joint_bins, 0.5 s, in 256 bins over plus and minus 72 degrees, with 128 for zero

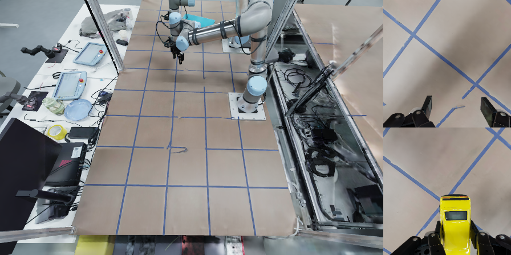R joints 87 -76 103 -118 -90 -41, 562 -267 150, 0 0 -100, 62 -78 0, 44. L joints -107 -109 -96 -65 90 -55, 527 73 160, 0 0 -100, 61 -79 0, 75. Camera 436 1123 1016, -2 -48 -88, -100 -1 3

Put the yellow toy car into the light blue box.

100 110 148 126 129 100 12 128 128 128 128 128 128 217
